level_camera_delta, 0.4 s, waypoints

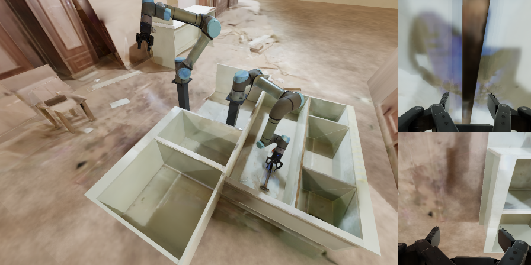R -409 474 1233, -22 87 -43, 87 -2 -49, 87. L 644 1280 694, -30 78 -55, 87 0 -49, 60. Camera 1354, 0 75 66, 100 0 0

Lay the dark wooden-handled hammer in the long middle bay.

R500500500500500500501 L513449523500500500525
